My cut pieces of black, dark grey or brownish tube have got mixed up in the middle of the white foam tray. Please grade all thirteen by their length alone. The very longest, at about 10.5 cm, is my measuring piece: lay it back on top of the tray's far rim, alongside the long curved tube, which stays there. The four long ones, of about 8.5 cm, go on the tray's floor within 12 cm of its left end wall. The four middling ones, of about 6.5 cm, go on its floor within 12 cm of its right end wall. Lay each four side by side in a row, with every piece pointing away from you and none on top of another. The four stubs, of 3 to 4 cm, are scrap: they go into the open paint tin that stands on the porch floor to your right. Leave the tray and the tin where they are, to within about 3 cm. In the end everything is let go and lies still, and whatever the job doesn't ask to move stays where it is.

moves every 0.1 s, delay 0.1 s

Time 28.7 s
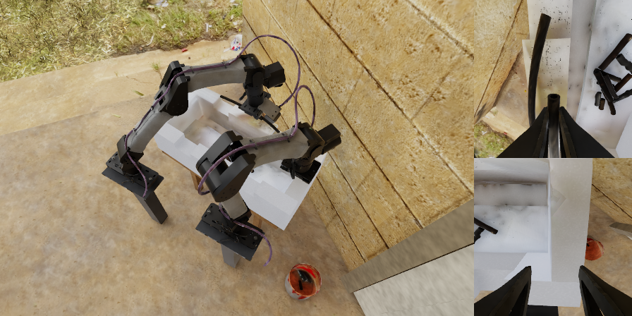C559 R552710362508598516583503445049 L521713426512599508443513419010

R495497502499502497500 L500502502
R496497502499501497500
R498496500500502497500
R500494499500502497500
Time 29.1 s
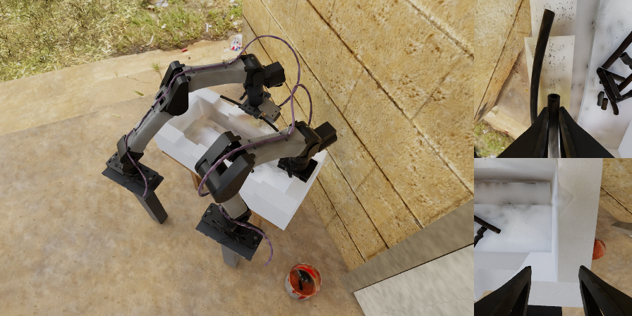C559 R550710363507599515583503445049 L521713427512599508443514419010

R500494498500501497500
R500494498500501496500
R500494498500501496500
R501495499500501497500
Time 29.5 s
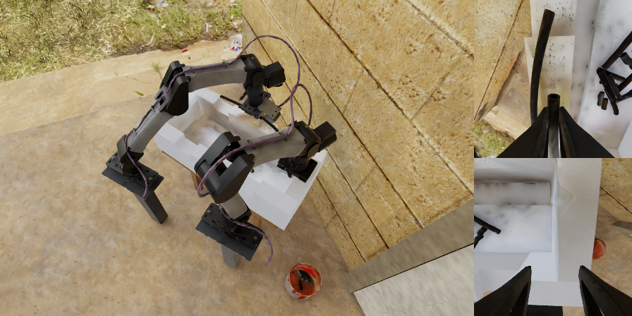C559 R550710363508599515583502444049 L521713427512599508443514419010

R501497500
hold
hold
hold
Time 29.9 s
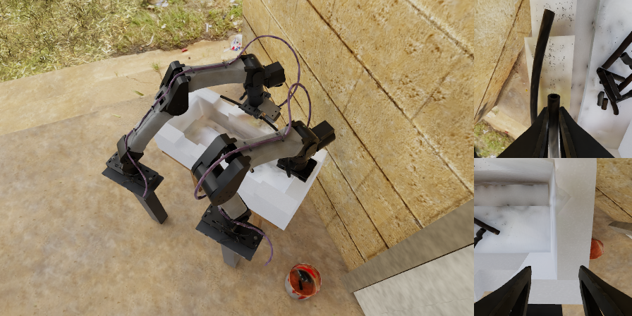C559 R550709362510598515582500443049 L521713427512599508443514419010

hold
L500504501
L499508503
L498515504
L498518506
L501515505
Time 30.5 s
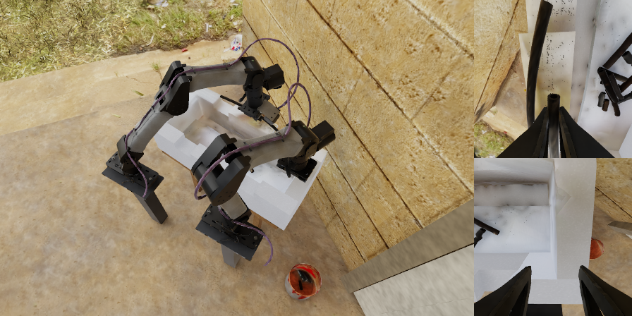C559 R550709362510598515582500443049 L520717428510599508443512419010

L504511504
L506507503
L505505502
L503503501
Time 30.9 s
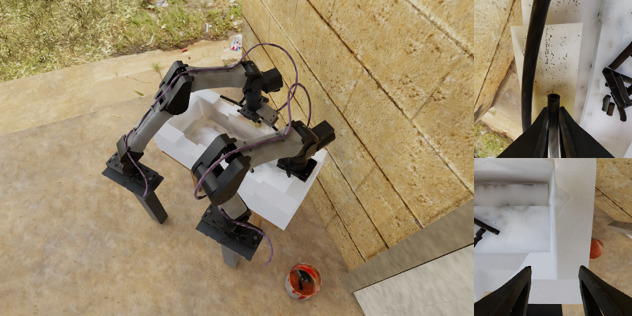C559 R550709362510598515582500443049 L520721429511599508443513419010

L502502500
hold
hold
L500500500499501500514
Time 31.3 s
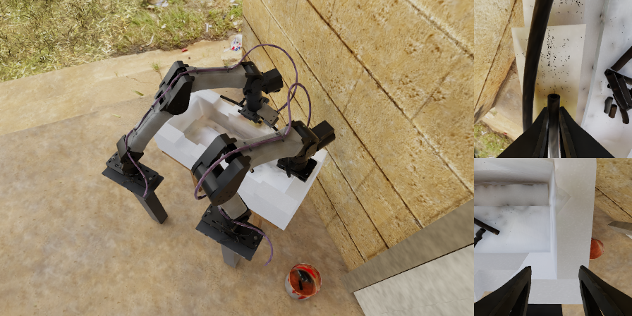C559 R550709362510598515582500443049 L521722429511599509443514419010

L500500500499501500508
hold
hold
L501498500
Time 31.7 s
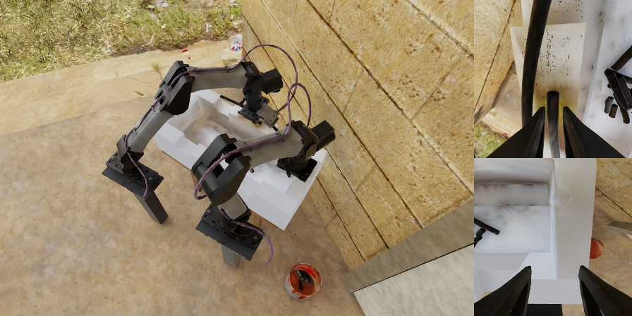C559 R550709362510598515582500443049 L521722429511599508443513419018

L502498500
L501498500
R504498496 L501491499
R507497493 L500485499
R514499483 L499477495500496500500
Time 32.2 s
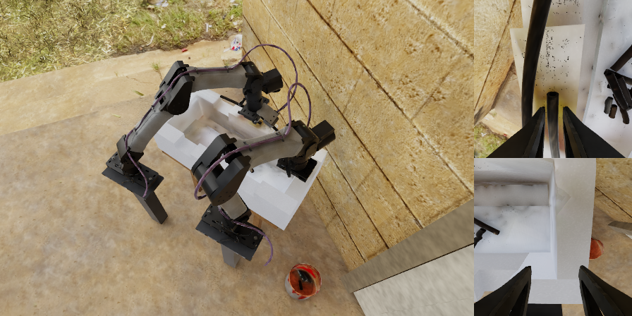C559 R550709362510598515582500443049 L521722429512599508443513419018

R519502476 L497473491500493500500
R521505472501498500500 L494476484499486500500
R521505474502496499500 L492480480499479500500
R520504478503495498500 L493481477499475499500
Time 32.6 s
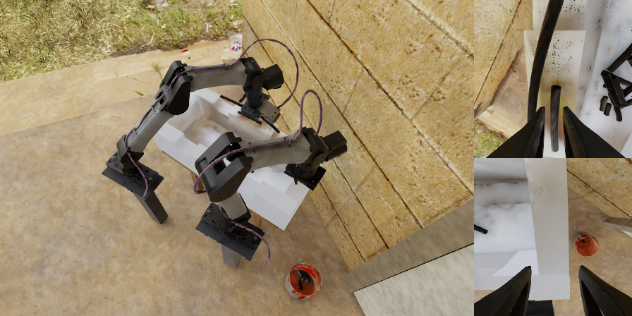C559 R556709354511598514580500440049 L521718428511599508449512415018

R520504481503494497500 L493479477500472499500
R520503484503494497500 L493478480501470498513
R520503485504495497500 L492479482501468498513
R520503487503495497500 L491481482501468498507
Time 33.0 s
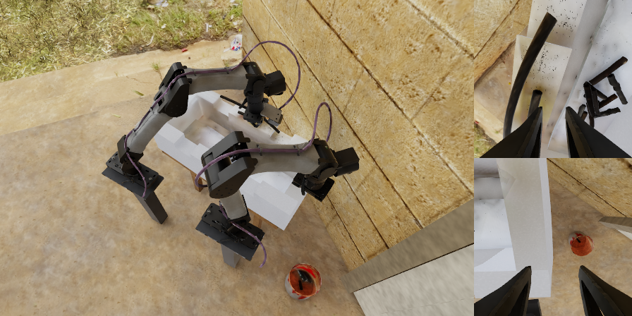C559 R561710347511598516581500441049 L521717421509599507470510405027

R519504488503496498500 L492482482501468498500
R515506497502496498500 L492482482501468498500
R512508504502497498500 L492482483502468498500
R505509513502497498500 L491482483502468498500
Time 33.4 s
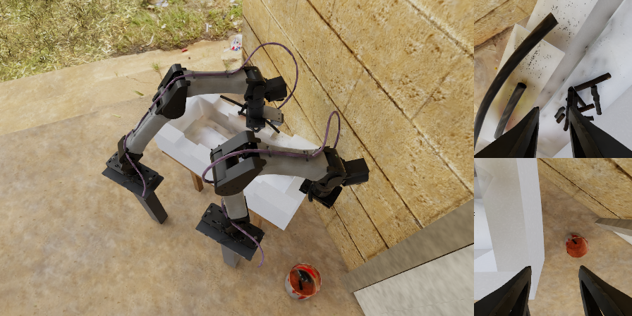C559 R566712343512598517581500442049 L520717415507599508498508400030

R500509520502497499500 L491483483502468498500
R495509522 L491483483502468498500
R492511520 L491483483502468498500
R491513516501502502500 L490484483502468498500
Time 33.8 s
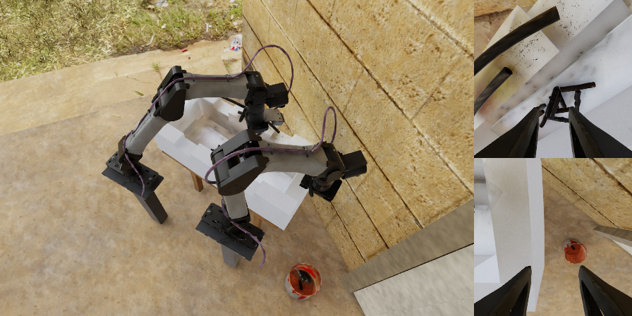C559 R567712349513597518584499446049 L519716410505600508526507404030

R491512514500503502500 L490484483502468498500
R493511511500503501500 L489485484502468498500
R494511509500503501500 L490486484503468498500
R495511505500503501500 L490487485503468498500
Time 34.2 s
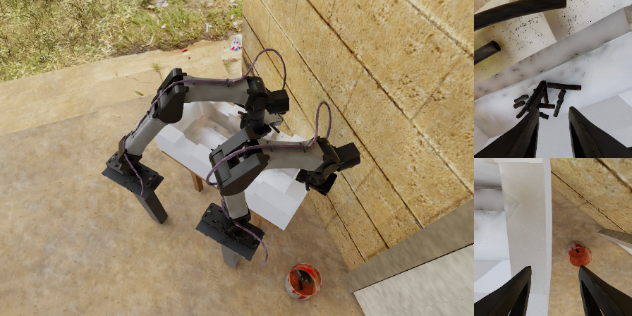C559 R565714355513597519584500446049 L518717404503600508552505415030

R496510503 L490489485503468498500
R496509501 L490491486503468498500
R496509500 L490492487503468498500
R496509499 L492493489503468497500
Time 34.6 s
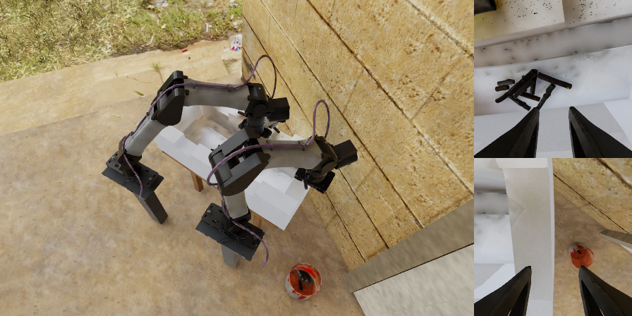C559 R564715357513597520583500445049 L517719399500600507574505433030

R497508498 L494495490503468497500
R497507497 L495496491503468496500
R497507497 L497498492503469496500
R497507497 L497501493502469496500
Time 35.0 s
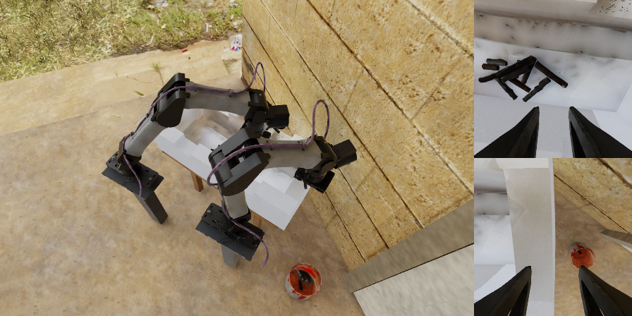C559 R564715357513597520583500444049 L515722395498600507590505457030

R498506498 L498502493502469496500
R500503499 L498504494502469497500
R500502499 L497506494501469497500
L497509494501469498500
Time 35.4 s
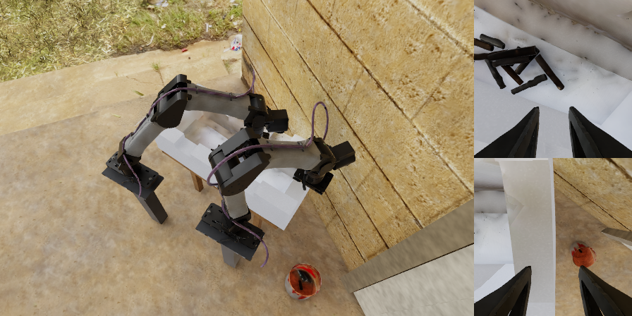C559 R564716356513597519583500444049 L515725394498600507599503484030

L496512495501469499500
L497513496501469499500
L496516496500470499500
L495520496500473501500
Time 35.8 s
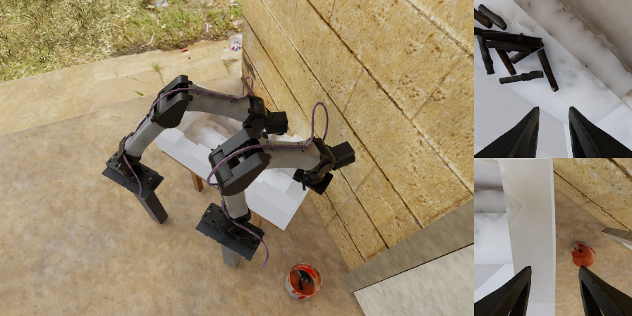C559 R563717356512597519583500444049 L516727393500600505599500513030

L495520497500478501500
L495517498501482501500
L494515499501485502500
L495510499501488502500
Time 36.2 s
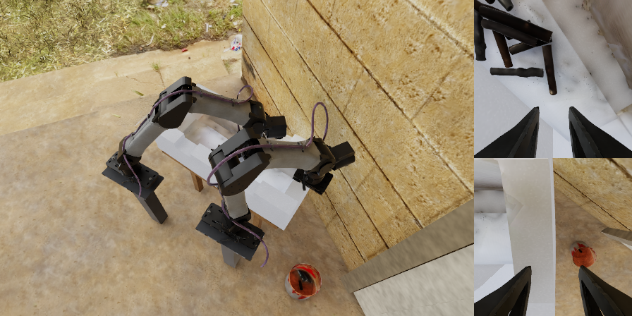C559 R563717356512597519583500444049 L516732392500600503595499532030

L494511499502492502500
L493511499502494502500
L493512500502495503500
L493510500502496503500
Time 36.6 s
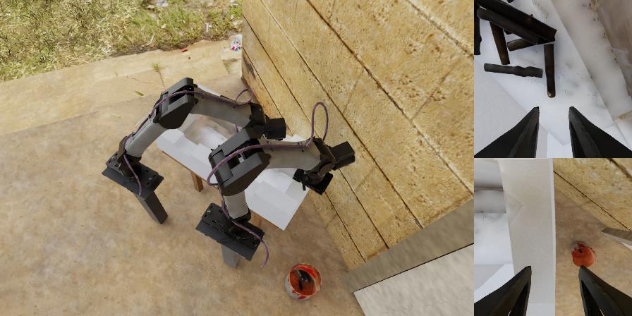C559 R563717356512597519583500444049 L516735392500600503592499539030

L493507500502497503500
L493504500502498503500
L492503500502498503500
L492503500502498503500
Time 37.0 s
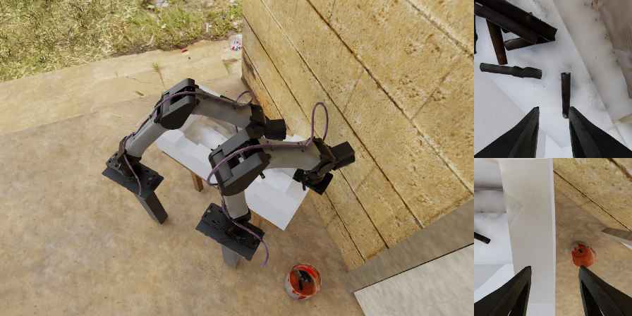C559 R563717356512597519583500444049 L516736392500600503592499540030

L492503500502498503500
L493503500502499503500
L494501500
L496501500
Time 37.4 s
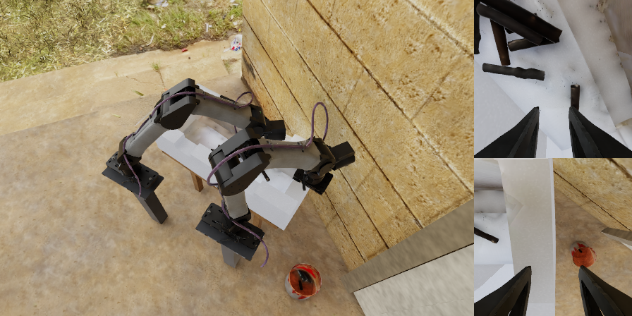C559 R563717356512597519583500444049 L515737392499600503591500542030

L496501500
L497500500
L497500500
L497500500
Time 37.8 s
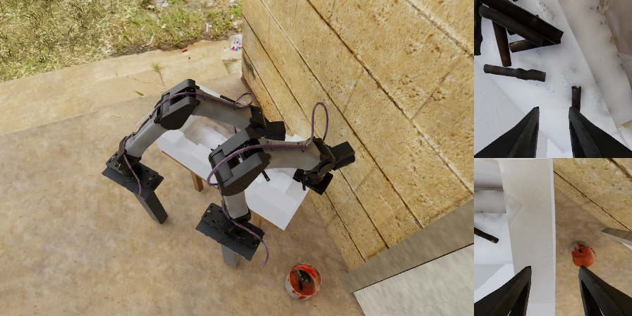C559 R563717356512597519583500444049 L515737392498600505591500542030

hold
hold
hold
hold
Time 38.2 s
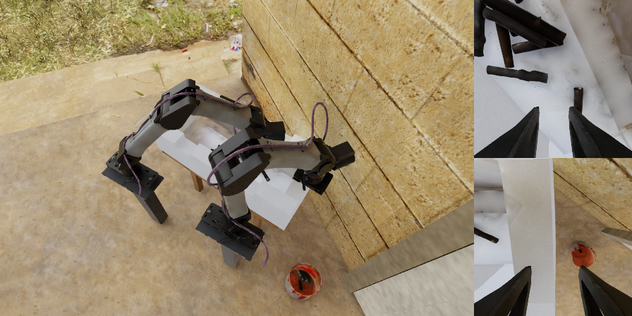C559 R563717356512597519583500444049 L514737392497600505591501542030

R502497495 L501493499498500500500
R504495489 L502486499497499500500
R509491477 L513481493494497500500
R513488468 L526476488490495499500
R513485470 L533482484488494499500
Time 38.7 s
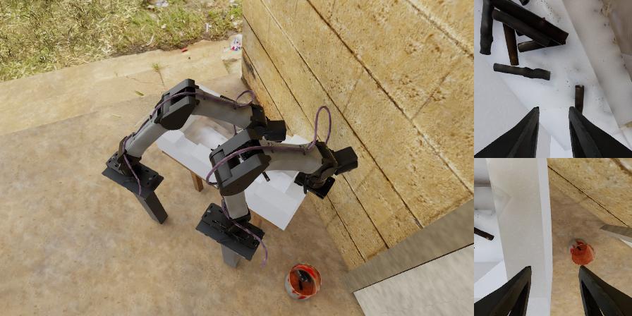C559 R565717351512598518581500442049 L516734391496600503591502542030

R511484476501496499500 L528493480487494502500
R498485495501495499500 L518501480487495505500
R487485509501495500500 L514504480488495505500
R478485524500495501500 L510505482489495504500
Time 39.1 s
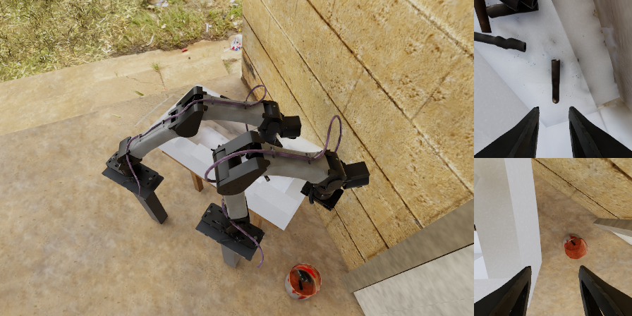C559 R567714343513598517580500441049 L527732388498600494588505546030

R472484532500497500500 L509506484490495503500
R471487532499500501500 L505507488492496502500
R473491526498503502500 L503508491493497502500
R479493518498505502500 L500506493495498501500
